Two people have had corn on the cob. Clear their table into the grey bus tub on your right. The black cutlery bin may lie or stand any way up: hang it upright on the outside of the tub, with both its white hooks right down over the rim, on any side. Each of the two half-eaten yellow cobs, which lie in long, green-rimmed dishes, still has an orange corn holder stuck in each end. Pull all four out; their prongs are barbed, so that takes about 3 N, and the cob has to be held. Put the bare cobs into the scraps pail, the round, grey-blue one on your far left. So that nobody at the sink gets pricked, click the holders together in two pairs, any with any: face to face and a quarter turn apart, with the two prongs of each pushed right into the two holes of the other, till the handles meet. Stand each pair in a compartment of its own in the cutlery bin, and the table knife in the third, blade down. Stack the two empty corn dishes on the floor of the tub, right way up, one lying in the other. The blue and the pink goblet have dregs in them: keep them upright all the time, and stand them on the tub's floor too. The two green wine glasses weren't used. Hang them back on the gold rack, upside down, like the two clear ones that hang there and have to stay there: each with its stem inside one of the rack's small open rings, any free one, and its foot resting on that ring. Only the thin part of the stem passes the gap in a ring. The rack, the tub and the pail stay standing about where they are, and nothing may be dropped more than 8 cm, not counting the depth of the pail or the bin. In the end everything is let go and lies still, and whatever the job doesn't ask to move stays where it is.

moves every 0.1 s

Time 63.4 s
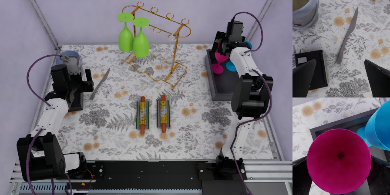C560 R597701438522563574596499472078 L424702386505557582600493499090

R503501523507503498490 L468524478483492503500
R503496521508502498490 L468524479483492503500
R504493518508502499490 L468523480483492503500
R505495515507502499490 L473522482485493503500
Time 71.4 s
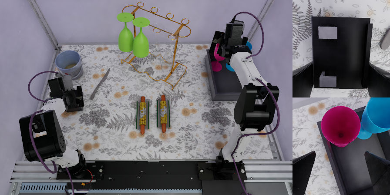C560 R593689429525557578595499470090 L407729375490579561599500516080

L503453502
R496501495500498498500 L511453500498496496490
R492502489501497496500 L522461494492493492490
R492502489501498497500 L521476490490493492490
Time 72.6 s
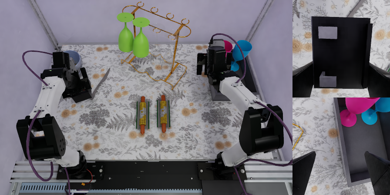C560 R577694407522550584597480487090 L424705376500589545594484531080

R487493478508496486500 L520493488487488491490
R480498470507495484500 L525490489486488490490
R485495477506496488500 L521492491489490492490
R486492480507497488500 L522493489488490491490
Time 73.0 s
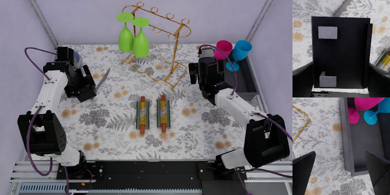C560 R569694398520544587595469494090 L430702375504593537590480539080

R487494478507497487500 L523493488487489490490
R481500470506496484500 L527490489486488489490
R484500477505496487500 L522492490488490491490
R485497479506497487500 L523493488487490490490
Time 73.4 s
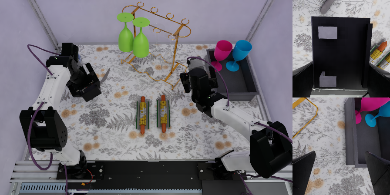C560 R562695391517539590591459501090 L436699375509595531585476546080

R486497479507498487500 L523493487486489490490
R481501472507497485500 L527491488485489489490
R484500478505498488500 L522493489488491491490
R486498480506499488500 L523493488487490490490
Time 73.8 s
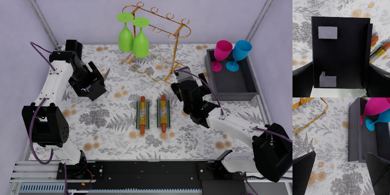C560 R553696383514532594585448506090 L443696374516596524579473555080

R485498479506499487500 L524493487486489490490
R479502473506497485500 L529491488484489489490
R484503479504498488500 L524494489487491491490
R487502481505500488460 L524494487486491490490
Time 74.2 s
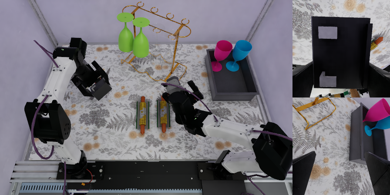C560 R544695375509526596579439509084 L449694373523596517573471562080

R485503481505500486460 L524494486485490490490
R477508476505498483460 L528492487484489489490
R483510481503498486478 L524493489486491491490
R485509483503499486482 L524493488485491490490
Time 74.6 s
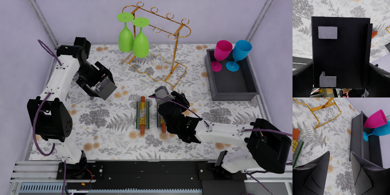C560 R535696369505521598571430512034 L456693372531595511566470569080

R484507483504500486492 L525493488485490490490
R475508479505498483500 L529492487483489489490
R467509476505495482500 L533492486482489488490
R467505479506496483500 L533492487482488487490
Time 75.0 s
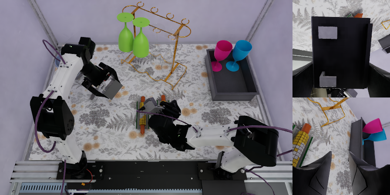C560 R527700362501518598560421514030 L462692372537593506559471575080

R466500481506497485500 L532492487482488487490
R477496489506500490500 L523493489485490490490
R476496489505499490500 L524494489484490490490
R474499489506498488500 L526495489483490489490
